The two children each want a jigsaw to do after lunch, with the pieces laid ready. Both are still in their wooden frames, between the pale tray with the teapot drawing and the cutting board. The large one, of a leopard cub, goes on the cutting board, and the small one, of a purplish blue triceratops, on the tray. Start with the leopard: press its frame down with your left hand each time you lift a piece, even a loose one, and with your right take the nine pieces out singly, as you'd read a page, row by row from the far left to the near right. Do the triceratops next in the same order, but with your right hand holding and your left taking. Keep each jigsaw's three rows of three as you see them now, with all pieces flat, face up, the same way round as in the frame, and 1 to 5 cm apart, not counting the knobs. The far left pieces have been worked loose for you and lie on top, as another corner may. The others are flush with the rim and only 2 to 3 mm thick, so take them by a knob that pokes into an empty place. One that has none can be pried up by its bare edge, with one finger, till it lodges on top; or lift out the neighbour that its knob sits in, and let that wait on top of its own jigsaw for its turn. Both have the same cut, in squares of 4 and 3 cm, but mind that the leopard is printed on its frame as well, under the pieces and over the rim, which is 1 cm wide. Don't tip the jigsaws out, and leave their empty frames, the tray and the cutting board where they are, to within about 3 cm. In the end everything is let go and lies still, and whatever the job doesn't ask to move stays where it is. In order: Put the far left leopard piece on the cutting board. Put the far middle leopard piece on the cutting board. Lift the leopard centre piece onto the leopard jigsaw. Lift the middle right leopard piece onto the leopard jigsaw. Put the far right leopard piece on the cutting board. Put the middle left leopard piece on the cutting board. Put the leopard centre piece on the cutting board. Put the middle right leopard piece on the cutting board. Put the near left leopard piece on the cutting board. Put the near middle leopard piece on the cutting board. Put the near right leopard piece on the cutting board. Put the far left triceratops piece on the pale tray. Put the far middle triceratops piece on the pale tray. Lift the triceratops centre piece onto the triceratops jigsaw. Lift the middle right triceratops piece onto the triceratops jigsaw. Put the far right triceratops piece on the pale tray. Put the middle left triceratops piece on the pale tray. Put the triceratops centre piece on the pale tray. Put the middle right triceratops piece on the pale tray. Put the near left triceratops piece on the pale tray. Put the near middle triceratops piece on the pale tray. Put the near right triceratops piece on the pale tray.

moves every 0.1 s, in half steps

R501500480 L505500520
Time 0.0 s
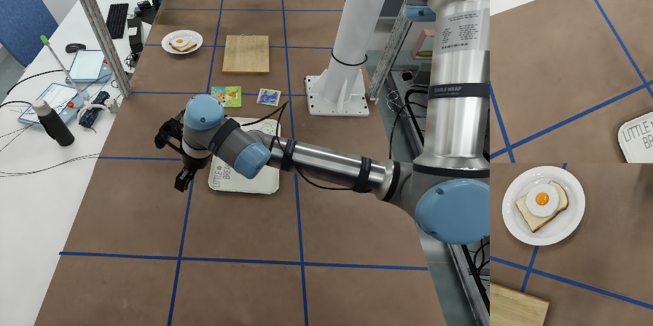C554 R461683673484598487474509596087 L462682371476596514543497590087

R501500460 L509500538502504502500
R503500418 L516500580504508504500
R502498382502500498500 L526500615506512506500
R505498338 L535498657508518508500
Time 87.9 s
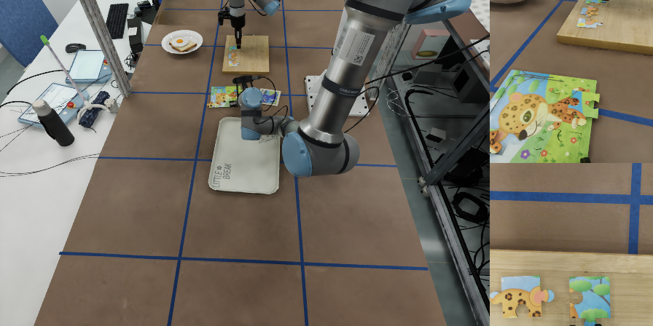C554 R488737615500600500499500600021 L494743514484572568597500523000

R480476359500556500500 L500504496
R474486321500574500500 L502504496
R472494295502594500500 L502504496
R469498281502608500500 L502504496
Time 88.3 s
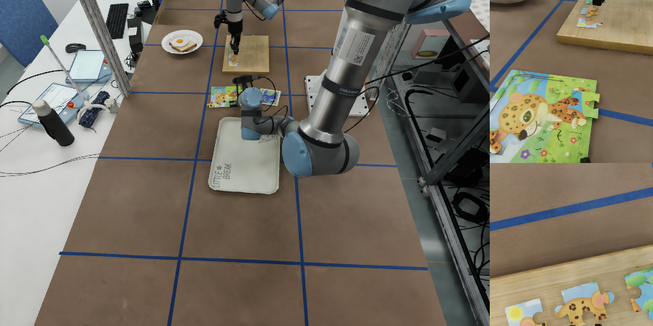C554 R485734596500600500527500596021 L494743514484572568597500523000

R469500271500620500500 L502504496
R469500267500628500500 L500504496
R469500265500630500500 L500504496
R469500265500632500500 L500504496
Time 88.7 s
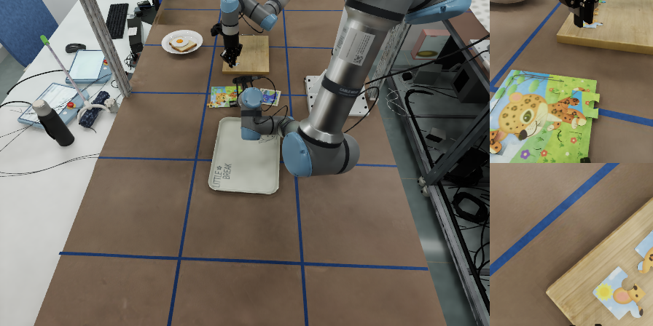C554 R481734568500600500571500570021 L494743514484572568597500523000

R469500265500624500500 L502504496
R469500265500618500500 L502504496
R471510283500604500500 L502504496
R474520301500590500500 L502504496
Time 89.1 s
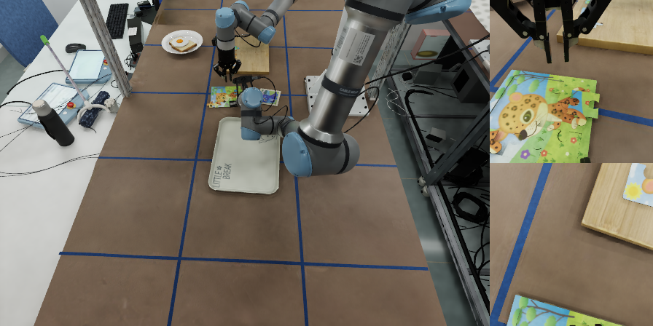C554 R477735540500600500596500527021 L494743514484572568597500523000

R481534349500566500500 L500504496
R489546392500548500500 L500504496
R494540436500528500500 L500504496
R497530466500516500500 L502504496
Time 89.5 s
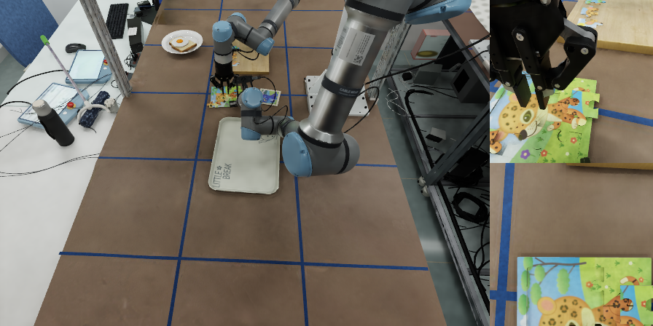C554 R475739526500600500600500505021 L494743514484572568597500523000

R499518482500508500500 L502504496
R500510492 L502504496
R500506496 L502504496
R500504498 L500504496
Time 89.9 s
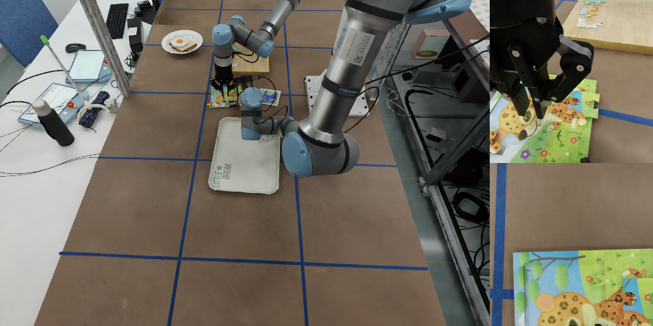C554 R475741524500600500600500502021 L494743514484572568597500523000

L500504496
L500504496
L502504496
L502504496
L502504496
L502504496
L500504496
R504506502 L500504496
R506512504 L502504496
R506514504 L502504496
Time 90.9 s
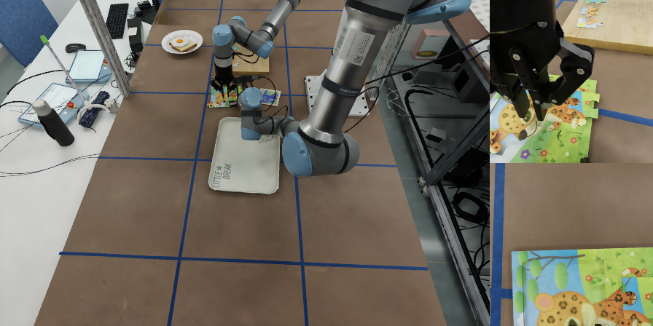C554 R475741524500600500600500502021 L494743514484572568597500523000

R504516504 L502504496
R504516506 L502504496
R502514506 L500504496
R502512506 L500504496
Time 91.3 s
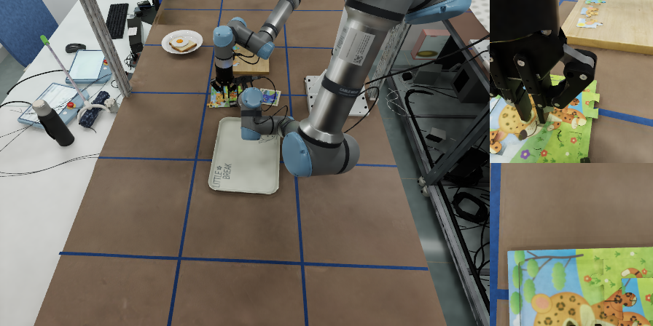C554 R476743524500600500600500502021 L494743514484572568597500523000

R500510506 L500504496
R500508504 L502504496
R500506504 L502504496
R500504504 L502504496
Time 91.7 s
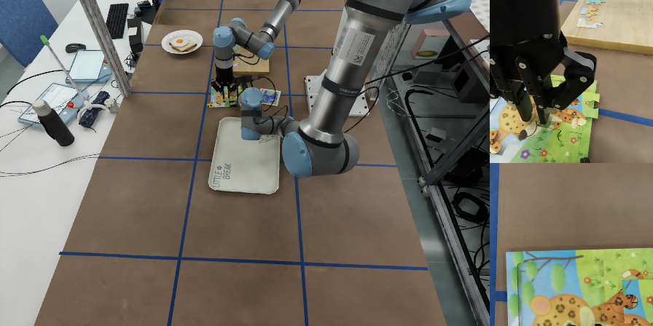C554 R476743524500600500600500502021 L494743514484572568597500523000

R500504504 L502504496
L502504496
L500504496
L500504496
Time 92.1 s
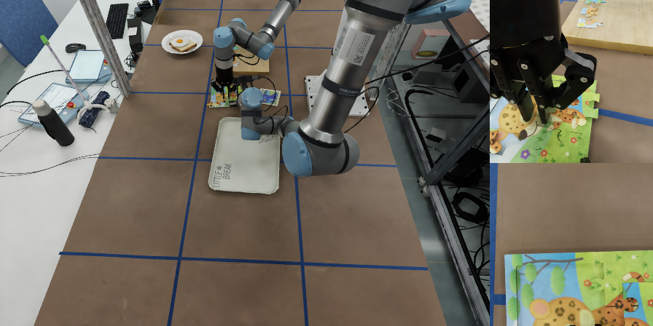C554 R476744525500600500600500502021 L494743514484572568597500523000

L500504496
L502504496
L502504496
L502504496
R500498498500500500479 L502504496
R500498498500500500479 L500504496
R500498498500500500479 L500504496
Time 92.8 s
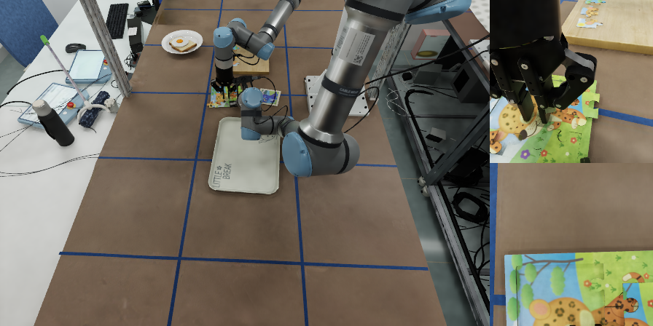C554 R476744525500600500600500502017 L494743514484572568597500523000

L500504496
R500498498500500500487 L502504496
R500498498500500500489 L502504496
R500498498500500500489 L502504496
R500498498500500500489 L502504496
L500504496
L500504496
L500504496
L502504496
L502504496
L502504496
R500492500 L500504496
R500486500 L500504496
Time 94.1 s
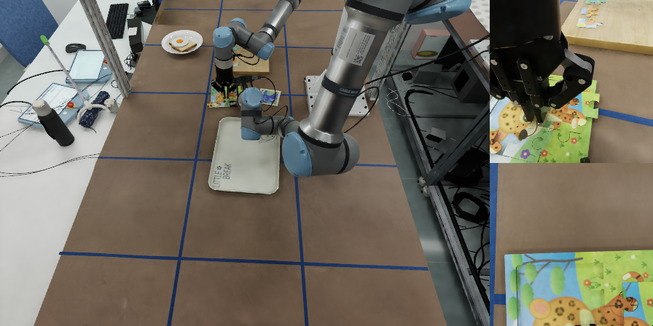C554 R476744525500600500600500502011 L494743514484572568597500523000

R500480500 L502504496
R500474500 L502504496
R500480502 L500504496
R500486504 L500504496
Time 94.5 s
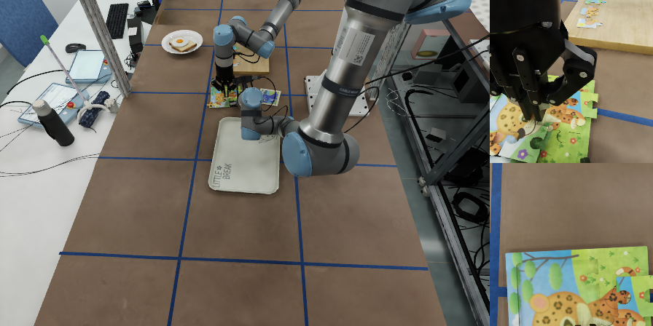C554 R476741524500600500600500502011 L494743514484572568597500523000

R498494506 L500504496
R496498508 L500504496
R496500508 L500504496
R496502508 L502504496
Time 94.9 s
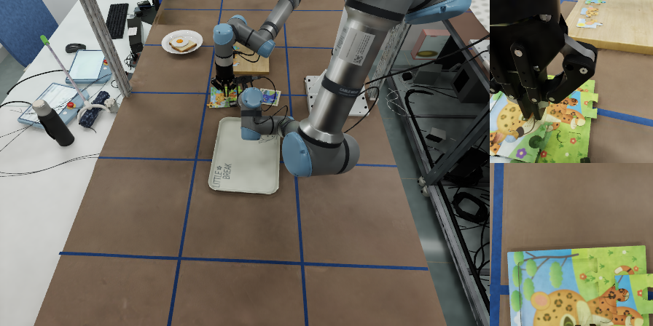C554 R476740524500600500600500502011 L494743514484572568597500523000

R496502508 L502504496
R498502506 L502504496
R500502504 L500504496
L500504496
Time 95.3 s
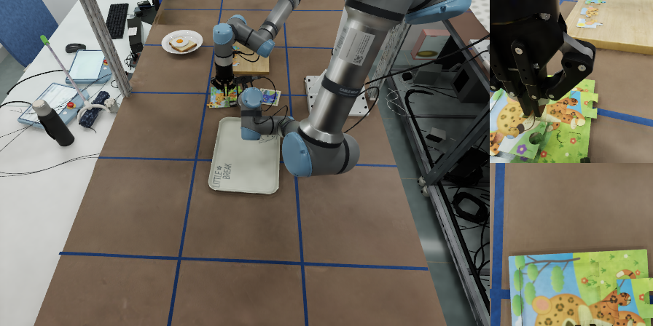C554 R476740525500600500600500502011 L494743514484572568597500523000

L500504496
L500504496
L502504496
R502486506 L502504496
R504470512 L502504496
R515464546 L500504496
R524460577 L500504496
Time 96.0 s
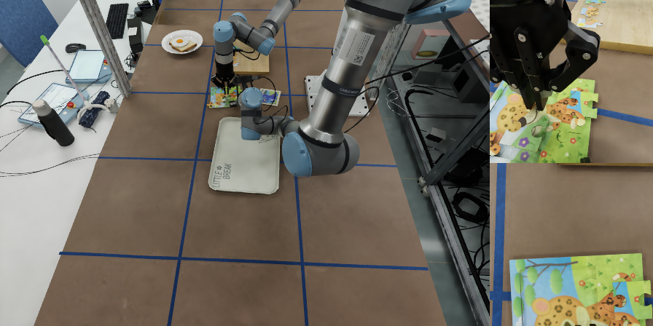C554 R477738527500600500600500502011 L494743514484572568597500523000

R540468623 L500504496
R551478656 L500504496
R560486682500498500490 L502504496
R566492698 L502504496
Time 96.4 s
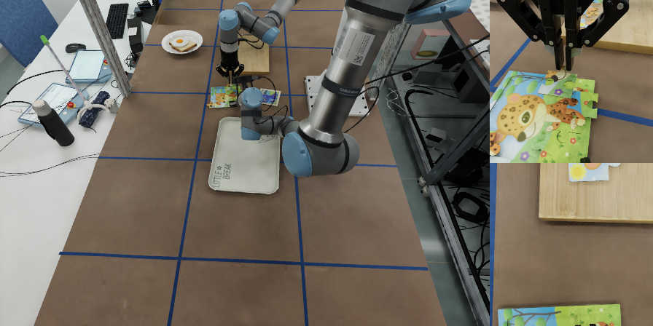C554 R482735544500600500600500502011 L494743514484572568597500523000

R568494706 L502504496
R571496710 L500504496
R571496708 L500504496
R568496704500498500490 L500504496
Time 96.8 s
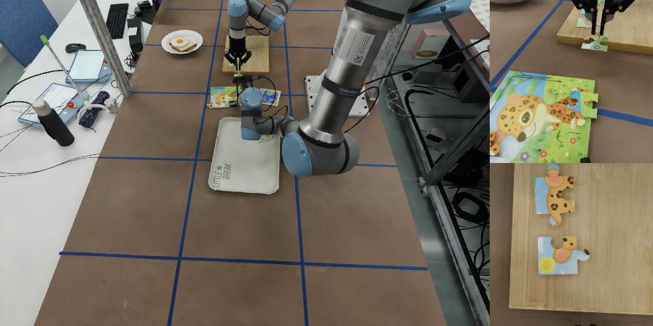C554 R490735569500600500600500503011 L494743514484572568597500523000

R560502680 L500504496
R553508658 L502504496
R540518615 L502504496
R526526579 L500504496
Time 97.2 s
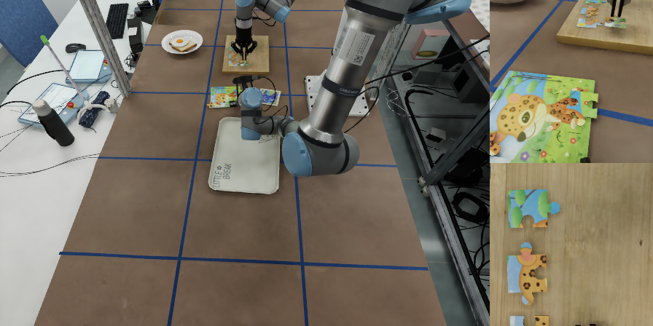C554 R497736589500600501600500503011 L494743514484572568597500523000

R515524546 L500504496
R509520524 L500504496
R504514510 L502504496
R502512504 L500504496
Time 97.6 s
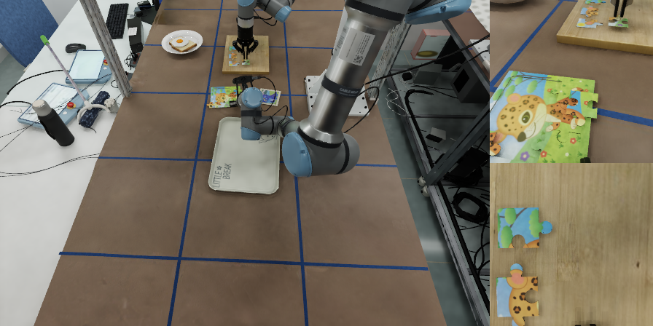C554 R498738593500600500600500504011 L494743514484572568597500523000

R502508502500498500514 L500504496
R502506500500498500510 L502504496
R502504500500498500510 L502504496
R502504498500500500510 L502504496
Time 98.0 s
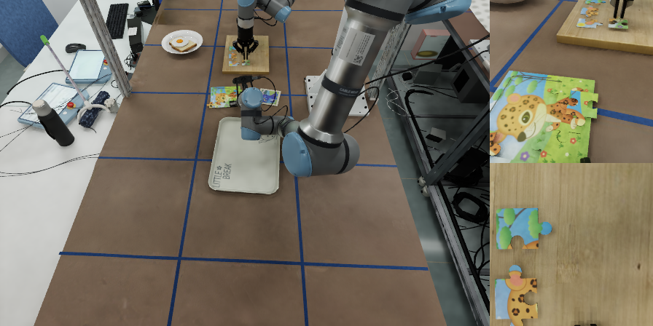C554 R498739593500600500600500504017 L494743514484572568597500523000

R502504498500500500509 L500504496
L500504496
L500504496
L500504496
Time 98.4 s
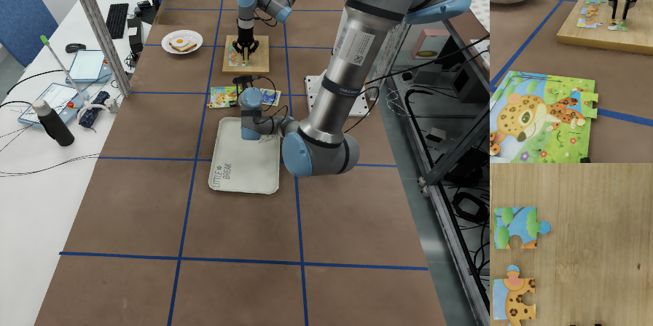C554 R498739593500600500600500504021 L494743514484572568597500523000

L502504496
L502504496
L500504496
L500504496
L500504496
L500504496
L502504496
L502504496
L502504496
L500504496
L500504496
L500504496
L502504496
L502504496
L502504496
L500504496
L500504496
L500504496
R496486494500498500500 L500504496
R494472488500494500500 L502504496
R479468453500480500500 L502504496
R464468421500466500500 L500504496
R446478378500444500500 L500504496
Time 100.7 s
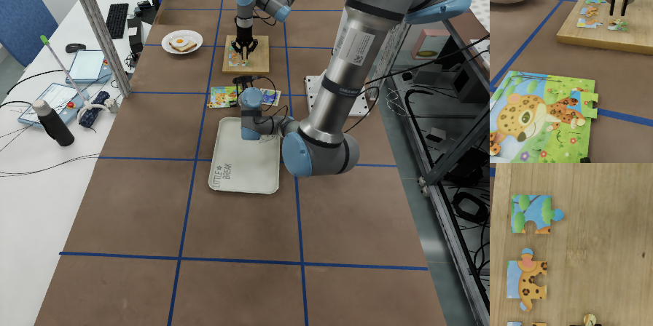C554 R496736588500600500599500511021 L494743514484572568597500523000

R431488346500426498500 L500504496
R420494322500406498531 L502504496
R412496307500392500531 L502504496
R410498299500378500531 L500504496
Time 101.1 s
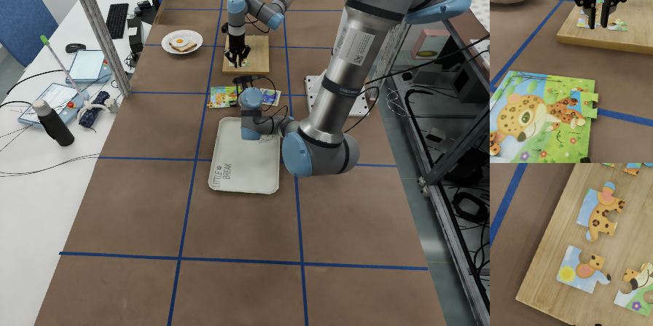C554 R487735568500600500589500546025 L494743514484572568597500523000

R408498295500372500531 L500504496
R407498293500368500522 L500504496
R407498291500368500507 L500504496
R409500291500374500500 L500504496
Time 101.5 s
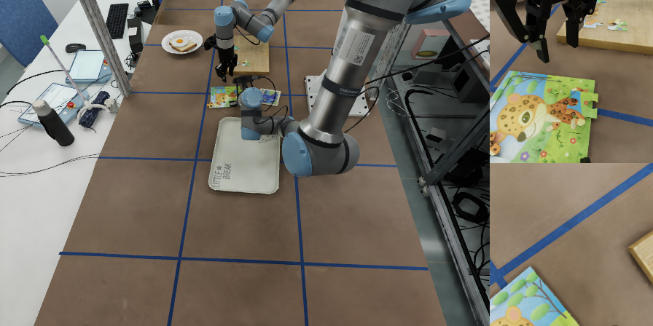C554 R476735543500600500552500585052 L494743514484572568597500523000

R409500293500380500500 L502504496
R420514310500396500500 L502504496
R429526328500408500500 L502504496
R450540372500432500500 L500504496
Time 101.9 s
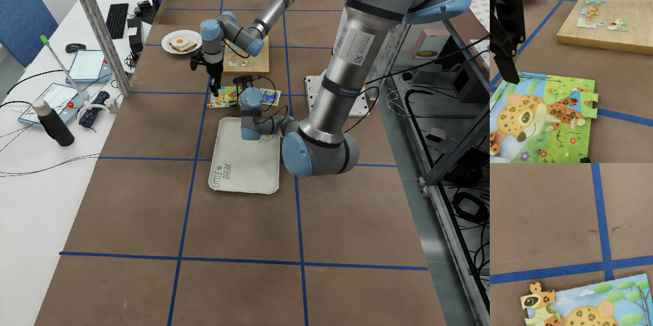C554 R465736521500600500510500600052 L494743514484572568597500523000

R467550411500452500500 L500504496
R482542447500470500500 L500504496
R493530470500484500500 L500504496
R499518484500492500500 L502504496
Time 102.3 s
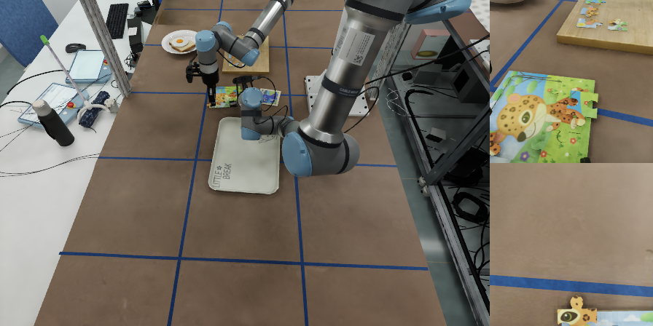C554 R461741513500600500494500600052 L494743514484572568597500523000

R502510490 L502504496
R504506494 L502504496
R504504494 L500504496
R504502496 L500504496
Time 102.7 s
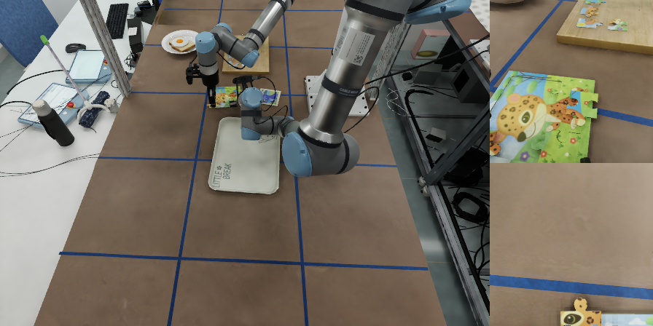C554 R461742512500600500493500600052 L494743514484572568597500523000

R502502496 L500504496
L502504496
L502504496
L500504496
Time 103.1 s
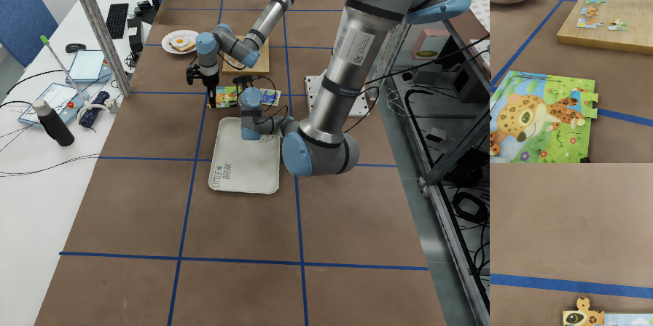C554 R462742511500600500493500600052 L494743514484572568597500523000

L500504496
L500504496
R498502500 L500504496
R496504498 L502504496
R496508498 L502504496
R496510498 L502504496
R498508498 L500504496
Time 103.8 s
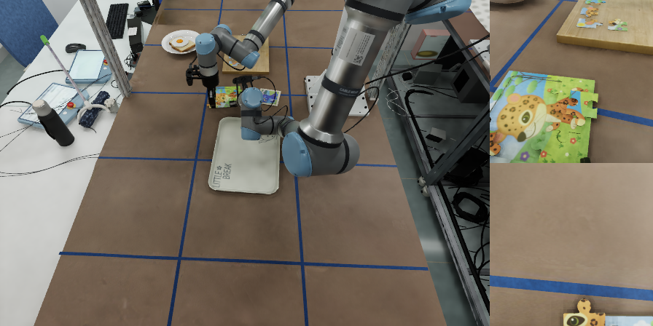C554 R461743511500600500493500600052 L494743514484572568597500523000

R498508500 L500504496
R500504500 L500504496
L500504496
L502504496
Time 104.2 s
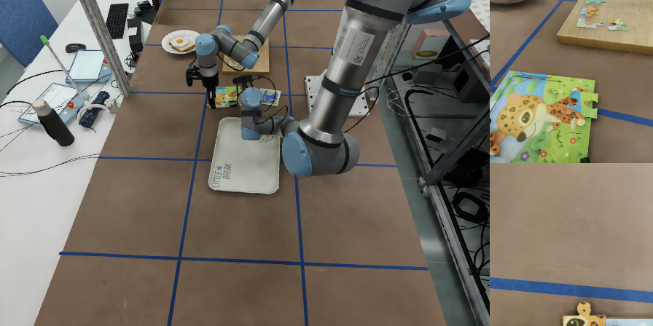C554 R461743511500600500493500600052 L494743514484572568597500523000

L502504496
L502504496
L500504496
L500504496
L500504496
L500504496
L502504496
L502504496
L500504496
L500504496
R500502500 L500504496
L502504496
L500504496
L502504496
L502504496
L502504496
L500504496
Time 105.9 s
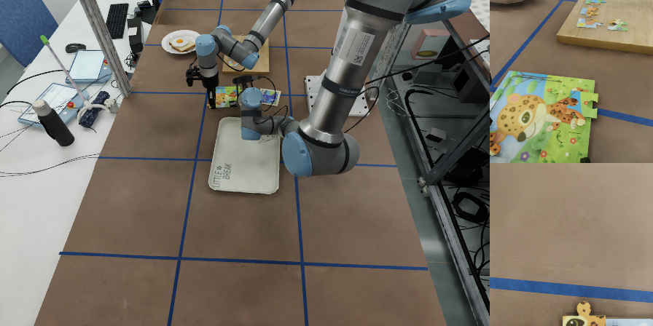C554 R461744511500600500493500600052 L494743514484572568597500523000

L500504496
L500504496
L500504496
L500504496
L502504496
L502504496
L502504496
L500504496
R500500500500500500471 L500504496
R500500500500500500471 L500504496
R500500500500500500471 L500504496
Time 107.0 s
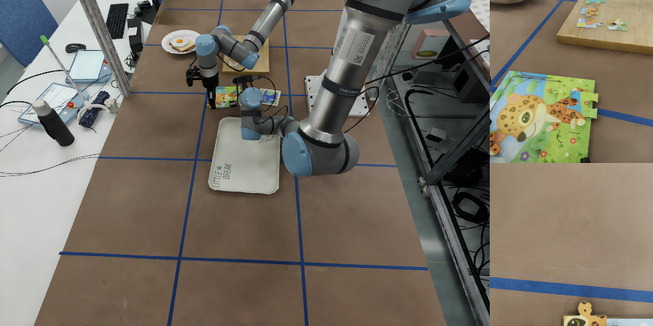C554 R461744511500600500493500600048 L494743514484572568597500523000

L502504496
R500500500500500500480 L502504496
R500500500500500500485 L500504496
R500500500500500500485 L500504496
R500500500500500500485 L500504496
L502504496
L502504496
L500504496
L500504496
L500504496
L500504496
R500494500 L502504496
R500486500 L502504496
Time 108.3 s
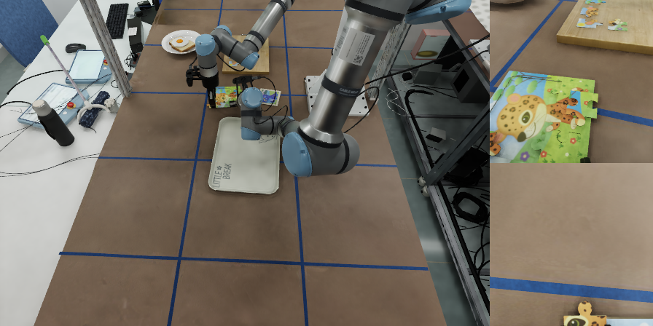C554 R461743511500600500493500600038 L494743514484572568597500523000

R500480500 L502504496
R498476502 L500504496
R498484506 L500504496
R496490508 L500504496
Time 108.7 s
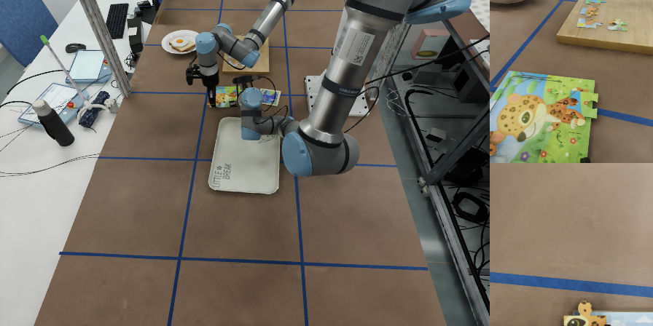C554 R462741510500600500493500600038 L494743514484572568597500523000

R496494508 L502504496
R496498508 L502504496
R496500508 L502504496
R496502506 L502504496
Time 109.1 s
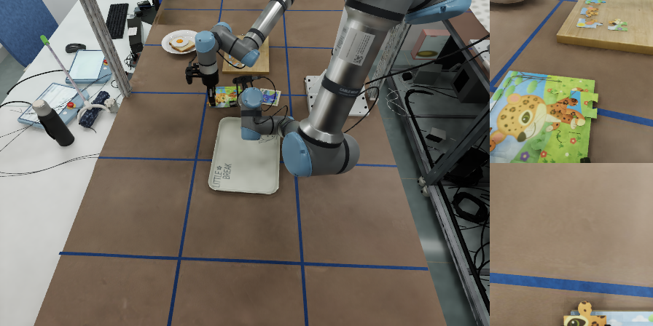C554 R461740511500600500493500600038 L494743514484572568597500523000

R498502504 L500504496
L502504496
L502504496
L500504496
L500504496
L500504496
L500504496
L502504496
L502504496
R504484508 L502504496
R508466516 L500504496
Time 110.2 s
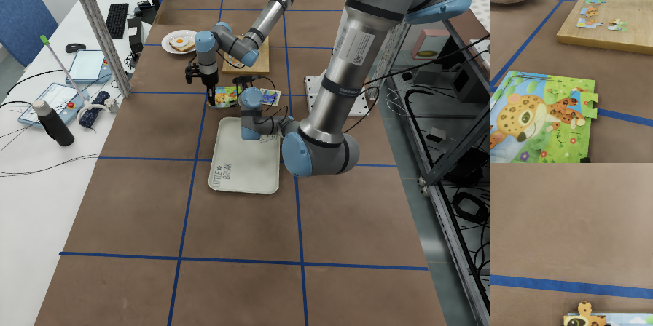C554 R461740511500600500493500600038 L494743514484572568597500523000

R524460557 L500504496
R537460595 L500504496
R557470644 L500504496
R572480680 L502504496
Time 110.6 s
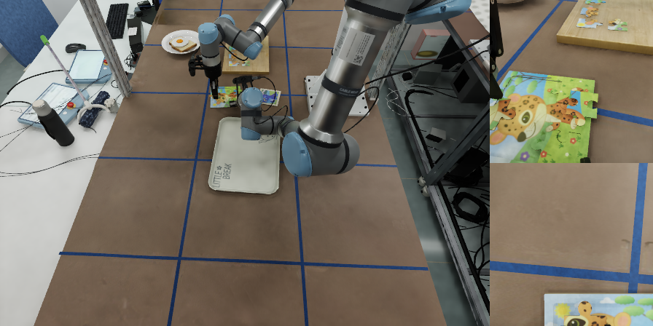C554 R465736521500600500493500600038 L494743514484572568597500523000

R582486706500502500490 L502504496
R589490719 L502504496
R591492727 L500504496
R593494729500504500490 L500504496
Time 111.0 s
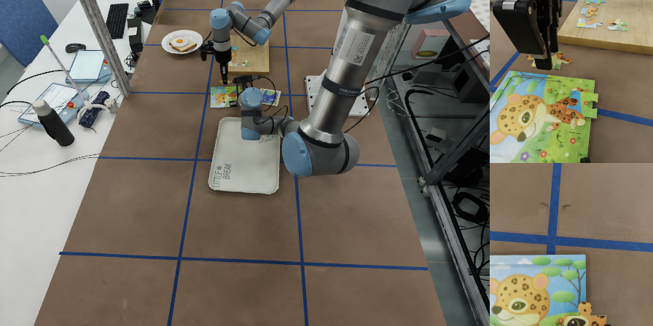C554 R475735546500600500494500600038 L494743514484572568597500523000

R595494731 L500504496
R595494731 L500504496
R593494729 L502504496
R593494727 L502504496
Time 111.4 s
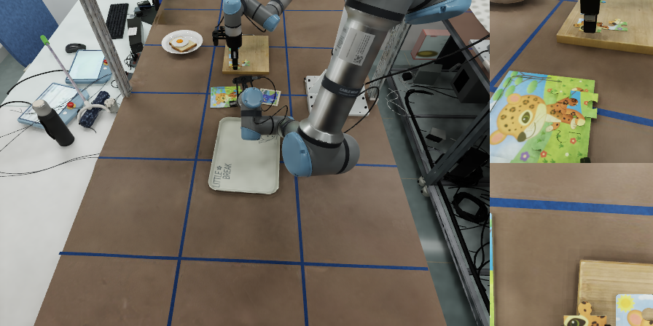C554 R487735574500600500495500600038 L494743514484572568597500523000

R584498703 L502504496
R576504684 L500504496
R556516634500502500490 L500504496
R539526593 L500504496
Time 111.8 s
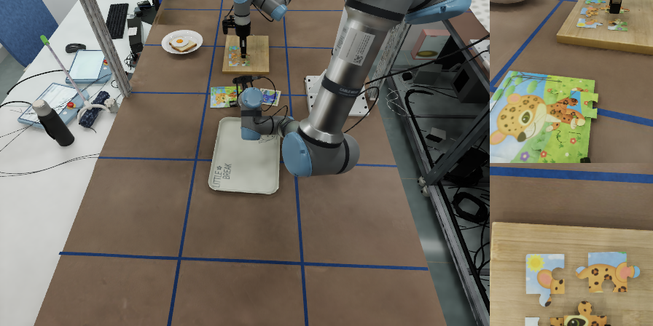C554 R496736596500600500495500600038 L494743514484572568597500523000

R522524555 L500504496
R513520530 L502504496
R506514514 L502504496
R504510508 L502504496
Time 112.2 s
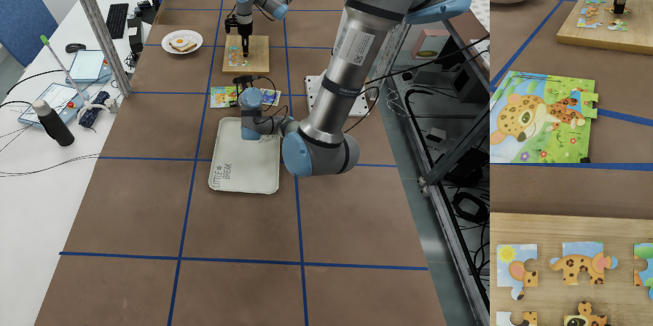C554 R498739601500600500496500600038 L494743514484572568597500523000

R502508504500500500514 L502504496
R502504502500500500510 L500504496
R502502500500500500510 L500504496
R502502500500500500510 L500504496
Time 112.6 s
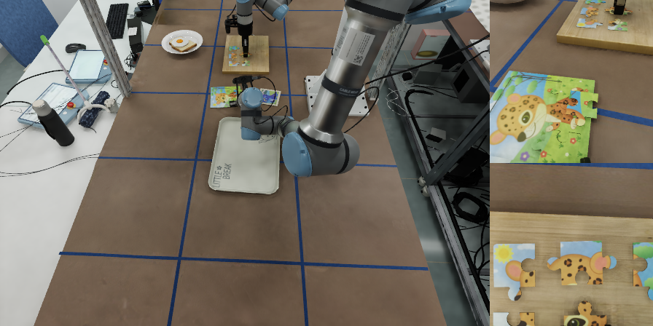C554 R498739602500600500496500600044 L494743514484572568597500523000

R502502500500500500509 L502504496
L502504496
L502504496
L500504496
L500504496
L502504496
L502504496
L502504496
L500504496
L500504496
L502504496
R498484494500502500500 L502504496
R498472488500506500500 L502504496
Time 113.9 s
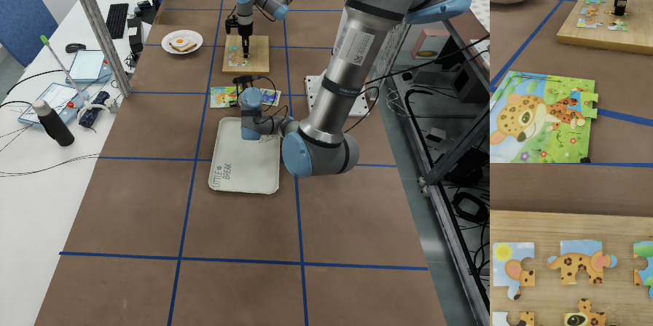C554 R498739602500600500496500600048 L494743514484572568597500523000

R493466454500524500500 L500504496
R488462420500542500500 L500504496
R482470376500568500500 L502504496
R479480343500588500500 L500504496
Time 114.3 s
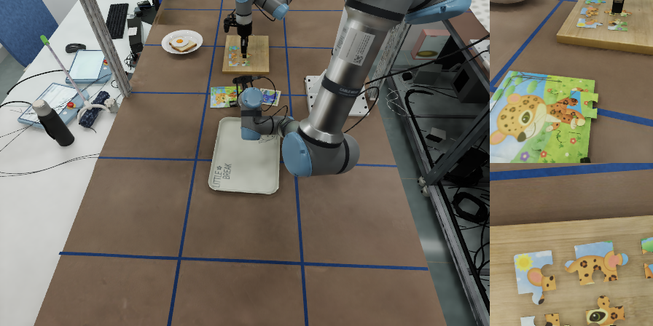C554 R497735594500600500512500599048 L494743514484572568597500523000

R476490317500610500500 L502504496
R474494301500626500500 L502504496
R473496291500636500500 L502504496
R473496285500642500500 L500504496
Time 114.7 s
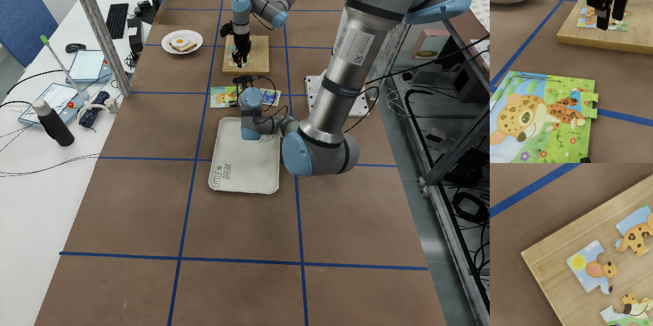C554 R493735571500600500558500582048 L494743514484572568597500523000

R473498285500640500500 L500504496
R473500285500636500500 L502504496
R476514307500622500500 L500504496
R479526327500608500500 L502504496
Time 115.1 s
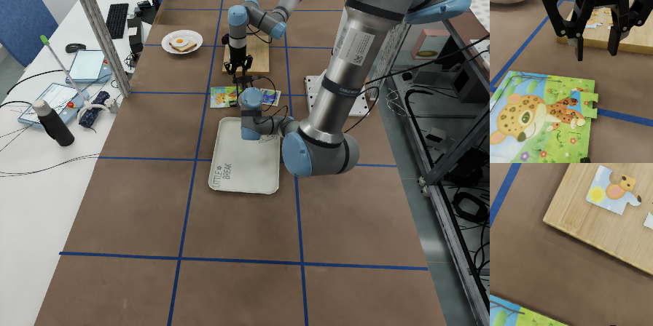C554 R490736546500600500593500538048 L494743514484572568597500523000

R486538372500580500500 L500504496
R491546410500556500500 L500504496
R496538446500534500500 L500504496
R497526468500518500500 L502504496
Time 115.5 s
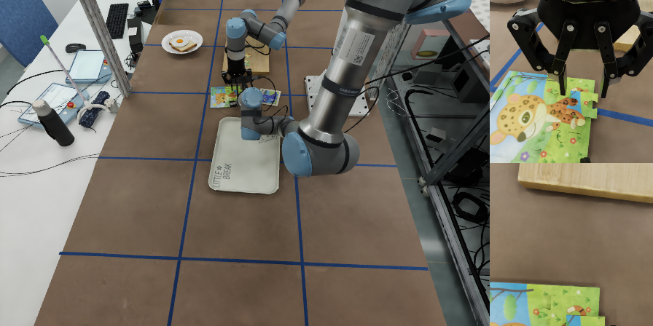C554 R489741534500600501599499511048 L494743514484572568597500523000

R499514482498508500500 L502504496
R500506490 L502504496
R500502494 L500504496
R500500494 L500504496
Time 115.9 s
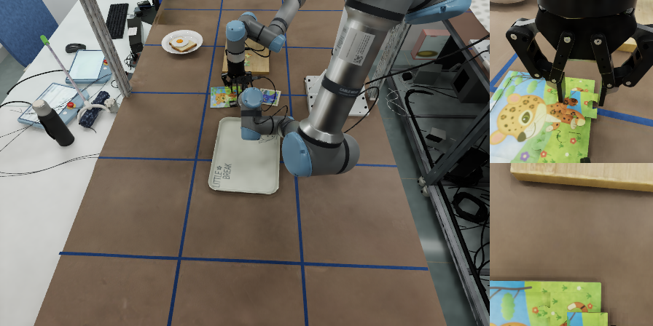C554 R488742533500600500600500509048 L494743514484572568597500523000

R502500496 L500504496
L502504496
L502504496
L502504496
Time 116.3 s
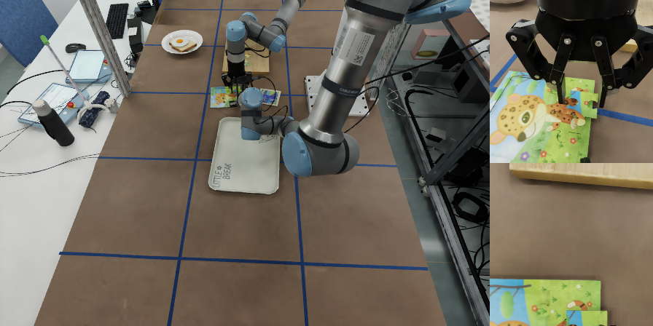C554 R489742532500600500600500509048 L494743514484572568597500523000

L500504496
L500504496
L500504496
R500500504502502500500 L500504496
R502504506 L502504496
R502508506 L502504496
R502510504 L502504496
R502510504 L500504496
